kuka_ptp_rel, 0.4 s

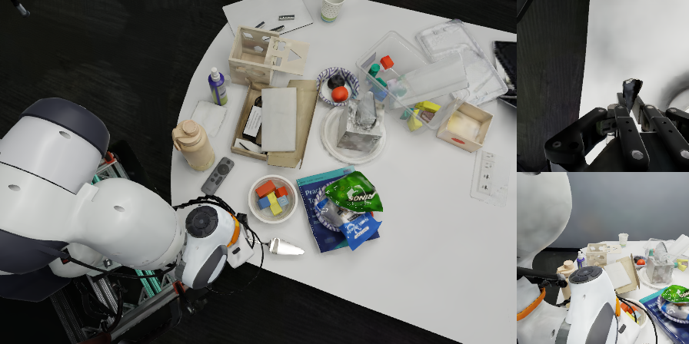R joints -8 10 -43 -161 -79 190 73, 293 -218 66, 17 -14 -98, 70 72 2, 14. Camera 280 -306 1076, 15 23 -96, 84 -55 0

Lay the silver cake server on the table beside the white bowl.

PTP_REL {A1 1.36, A2 0.23, A3 -1.38, A4 0.23, A5 -1.04, A6 0.29, A7 1.14}
GRIP(0.0)
